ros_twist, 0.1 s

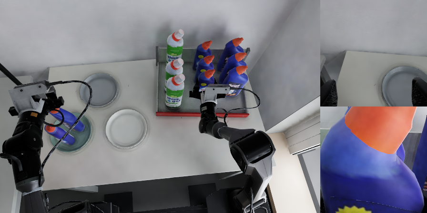R 472 -216 127, 97 -10 -21, -10 -100 0, 68. L 354 353 346, 87 14 -47, 16 -99 0, 65. Camera 18 12 974, 39 -3 -92, -8 -100 0

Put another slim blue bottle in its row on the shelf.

right_twist: {linear: {x: -0.004, y: 0.000, z: -0.006}, angular: {x: 0.00, y: 0.00, z: 0.00}}
right_gripper: {position: 0.094}
left_twist: {linear: {x: 0.000, y: 0.000, z: 0.000}, angular: {x: 0.00, y: 0.00, z: 0.00}}
left_gripper: {position: 0.094}
